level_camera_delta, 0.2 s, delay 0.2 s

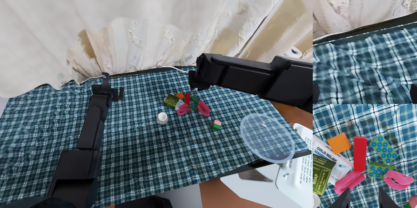R 186 445 337, 1 100 9, 100 0 -7, 30. L -238 511 390, -7 54 84, 99 14 -1, 99. Base. Camera 573, 1 87 50, 100 -1 0

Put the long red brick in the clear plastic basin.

R496535504493504500501
